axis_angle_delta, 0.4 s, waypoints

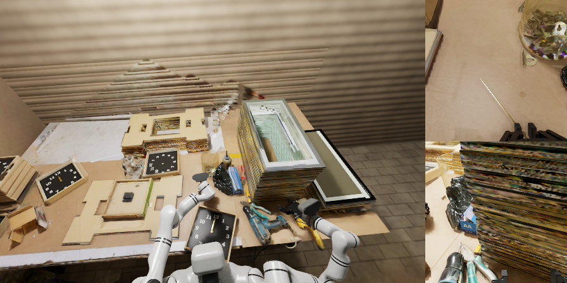R 325 -421 174, 73 30 -62, 38 -92 0, 62. L 522 18 13, 42 4 -91, 12 -99 1, 14. Camera -68 -17 1131, 69 -4 -72, -8 -100 -3

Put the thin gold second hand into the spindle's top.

left position: -0.3 0.3 -0.5; rotation: 0.24 0.65 0.72 1.2; gripper: 0.0
